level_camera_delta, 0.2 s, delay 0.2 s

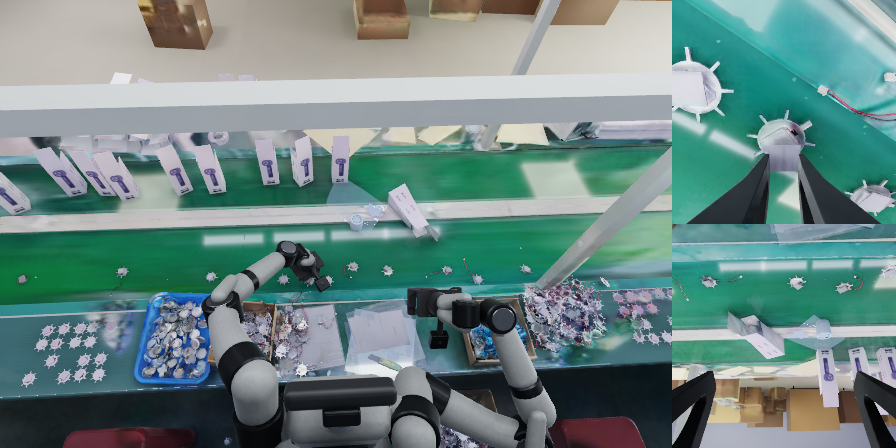R 257 936 409, -3 82 57, -100 -2 -3, 89. L -79 1222 606, 0 100 0, -81 0 -59, 17. Camera 1246, 1 83 56, 100 -2 0

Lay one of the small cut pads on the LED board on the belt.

L502511501499500500497
